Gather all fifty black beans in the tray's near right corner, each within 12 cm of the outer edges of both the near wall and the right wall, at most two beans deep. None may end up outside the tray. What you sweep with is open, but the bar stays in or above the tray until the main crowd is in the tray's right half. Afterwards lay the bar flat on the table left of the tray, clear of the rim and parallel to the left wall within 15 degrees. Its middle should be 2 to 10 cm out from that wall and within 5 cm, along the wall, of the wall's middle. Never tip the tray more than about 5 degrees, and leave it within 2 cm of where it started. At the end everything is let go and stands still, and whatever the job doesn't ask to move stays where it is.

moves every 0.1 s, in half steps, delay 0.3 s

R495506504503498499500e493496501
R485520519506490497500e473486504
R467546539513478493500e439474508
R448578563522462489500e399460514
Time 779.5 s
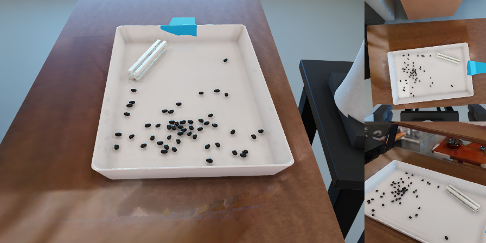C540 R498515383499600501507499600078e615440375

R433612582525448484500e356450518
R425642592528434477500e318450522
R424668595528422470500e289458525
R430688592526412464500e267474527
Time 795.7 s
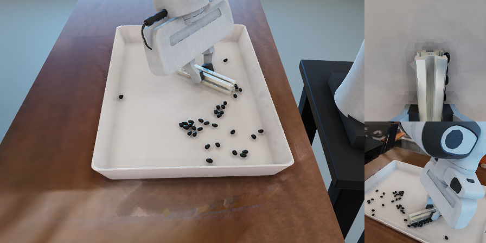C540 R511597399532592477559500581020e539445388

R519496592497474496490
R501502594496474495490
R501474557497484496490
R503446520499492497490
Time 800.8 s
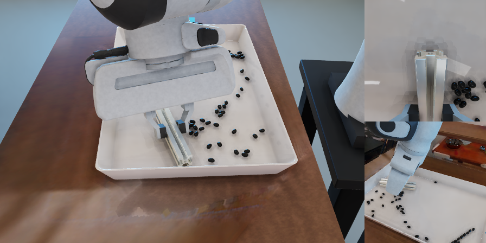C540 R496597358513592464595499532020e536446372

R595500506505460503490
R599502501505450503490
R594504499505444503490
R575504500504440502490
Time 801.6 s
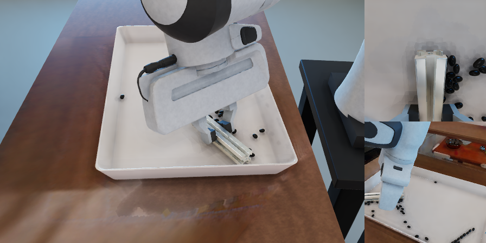C540 R515597357524592470577500564020e540443371

R509504500498440499490
R496504520498444499490
R487504536498446499490
R485504558498448499490
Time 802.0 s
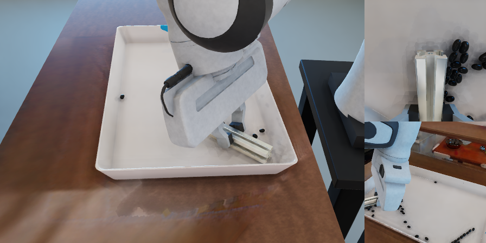C540 R518597356532592478556500583020e541443370

R484504571498448499490
R487504584496450498490
R487506591497452496490
R489510596497456496490
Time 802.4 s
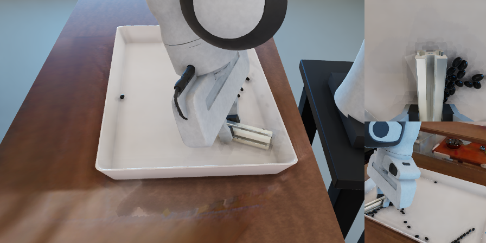C540 R517597363536592487533500594020e541443371

R489514601499460497490
R489518601500462496490
R491518600500468496490
R491516600500474496490
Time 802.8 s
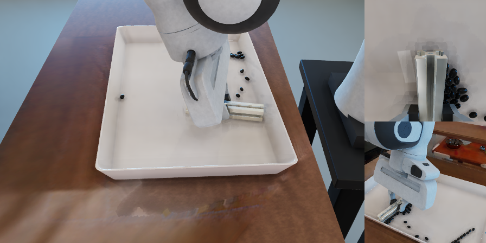C540 R517597376538592495513500599020e540443374

R491516600500482496490
R491516600500486496490
R490516603500496496490
R490516606500504496490
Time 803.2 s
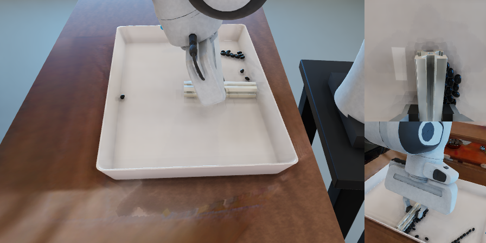C540 R516597390539592500501500600020e539443378

R490516602499520497490
R490516595499532497490
R491514570499540497490
R492512548502542496490
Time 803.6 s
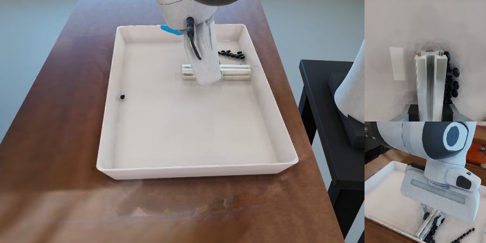C540 R515597404539592498505500600020e538444383

R494476511500524500490
R496442482501506503490
R482432461501490503490
R470428450501482503490
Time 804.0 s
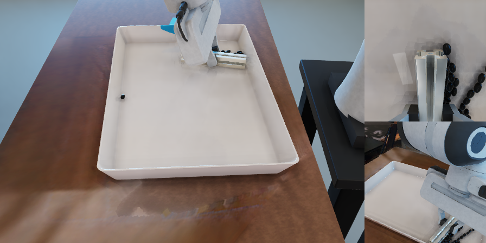C540 R515596412538592491524499597020e539444386

R459432446500474500490
R453438448501470498490
R466458461501480498490
R478476477503490499490
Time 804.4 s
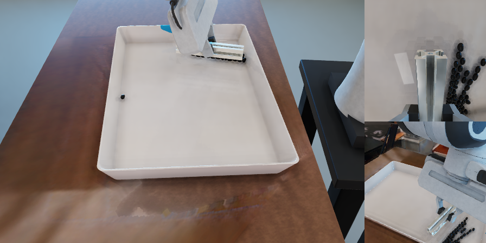C540 R511588406538592492518501598020e546440384

R490490493
R496498503
R497500505
R497500505
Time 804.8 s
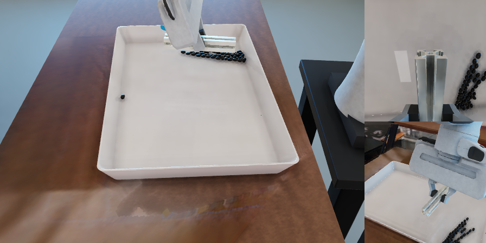C540 R508582400538592494511502599020e551438382

R497500505
R495500504
R496500503
R495500504
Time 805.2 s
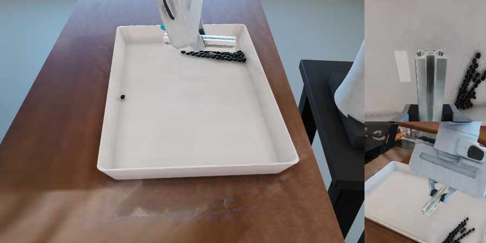C540 R508582401538592495510501599020e552438382

R497502505
R498502504
hold
hold
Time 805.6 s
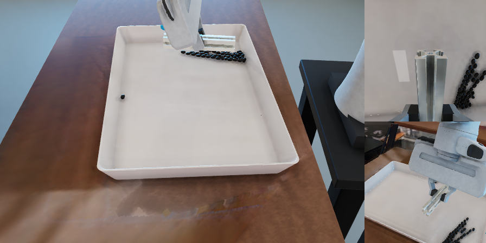C540 R507582401538592496510500600020e552438382

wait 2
R483518484500494500490
R468534467497488501490
R452540449496478503490
R443544437495472504490
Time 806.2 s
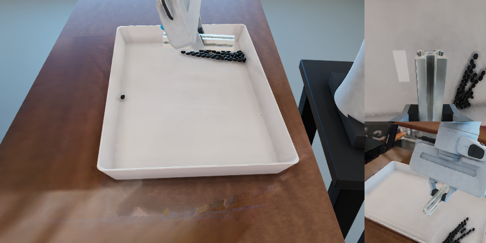C540 R507582401539592496510500600020e550438382

R437544427495470504490
R435542422495470504490
R434540421495470504490
R434546428495470504490
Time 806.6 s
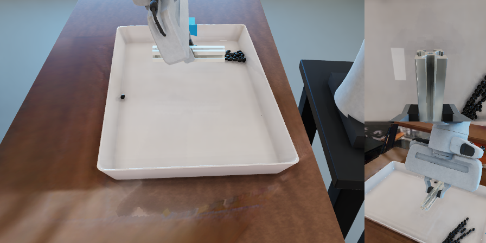C540 R501586393539592501497500600020e544441379

R437552436496470503490
R456554456496478503490
R470552475497486505490
R483544489497494505490
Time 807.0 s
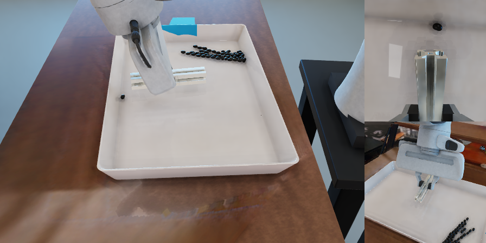C540 R493591382539592507482500598020e537445375

R490534497494500506490
R491524504497506505490
R488520509497512505490
R484518521498528504490
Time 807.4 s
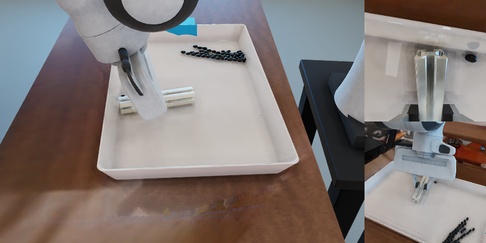C540 R490597378539592508478500598020e531449373

R483516532500540500490
R486514538500550500490
R490514540502554501490
R492514541502556501490
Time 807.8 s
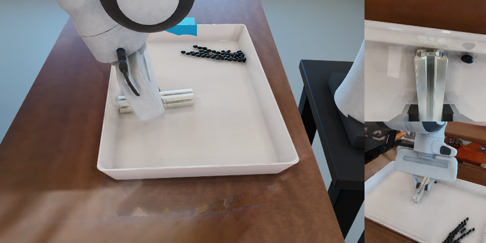C540 R489597380539592505486501599020e530449374

R494514540502558501490
R492516541500560500490
R489516542500560500490
R488516543500560500490
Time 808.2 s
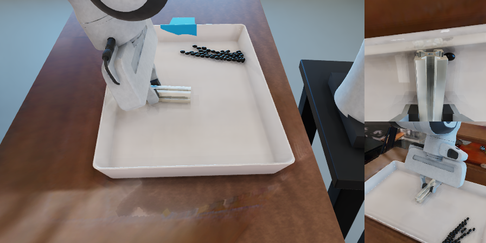C540 R489597385540592495513500599020e530450377

R485516544502560501490
R488514543502556501490
R491514545502554501490
R507510549504552505490
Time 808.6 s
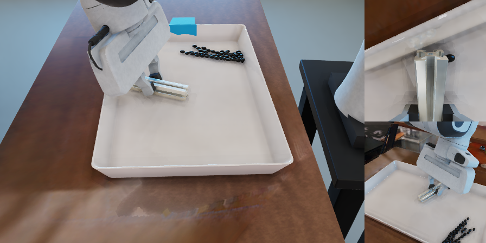C540 R487597390537591484540500592020e529450381

R524504556505554507490
R541502563505554507490
R554500568505556507490
R571500570505554507490
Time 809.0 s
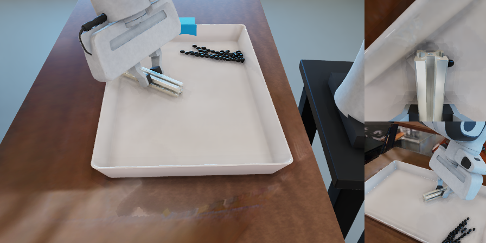C540 R487597396532591475562500578020e529450384

R581500569505552507490
R590500565505552507490
R597500559505550507490
R587498545506548506490
